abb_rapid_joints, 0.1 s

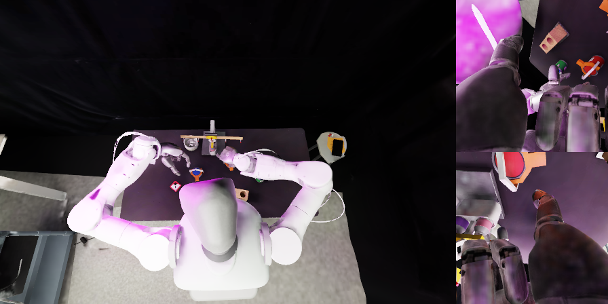R joints 103 -40 -29 110 -109 5 -16, 430 -34 153, 24 -1 -97, -71 -69 -17, 64, tips -50 -62 196, -47 -141 201, -24 -81 96, -2 -80 90, 17 -88 80. L joints 111 -71 -16 103 -80 45 29, 338 189 285, -60 -29 -75, 74 -57 -36, 53, tips -48 66 189, -47 135 195, -24 86 93, -4 87 86, 15 92 76. Camera 41 -14 1267, 36 -2 -93, -3 -100 2
T_ROB_R: MoveAbsJ [102.7,-39.6,-29.4,109.6,-108.9,5.5,-16.1], vmax, fine, tool0;
T_ROB_R: g_MoveTo 64.1;
T_ROB_R: Set_thumb [-50.1,-61.5,196.2];
T_ROB_R: Set_index [-46.9,-140.9,201.0];
T_ROB_R: Set_middle [-23.6,-80.9,96.2];
T_ROB_R: Set_ring [-1.9,-80.3,89.6];
T_ROB_R: Set_little [17.0,-87.6,80.4];
T_ROB_L: MoveAbsJ [111.0,-70.9,-16.3,102.6,-79.6,45.2,29.5], vmax, fine, tool0;
T_ROB_L: g_MoveTo 53.2;
T_ROB_L: Set_thumb [-47.7,66.4,188.7];
T_ROB_L: Set_index [-47.1,135.1,194.7];
T_ROB_L: Set_middle [-24.1,86.5,93.2];
T_ROB_L: Set_ring [-4.5,86.7,86.0];
T_ROB_L: Set_little [14.6,91.8,75.9];

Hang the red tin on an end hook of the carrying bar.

T_ROB_R: MoveAbsJ [101.3,-50.7,-27.9,109.6,-98.8,1.4,-8.0], vmax, fine, tool0;
T_ROB_R: g_MoveTo 66.7;
T_ROB_R: Set_thumb [-50.0,-61.7,196.2];
T_ROB_R: Set_index [-46.7,-140.6,201.0];
T_ROB_R: Set_ring [-1.9,-80.4,89.5];
T_ROB_R: Set_little [17.0,-87.7,80.3];
T_ROB_L: g_MoveTo 55.9;
T_ROB_L: Set_thumb [-47.7,66.5,188.7];
T_ROB_L: Set_index [-47.0,134.9,194.6];
T_ROB_L: Set_ring [-4.4,86.6,86.1];
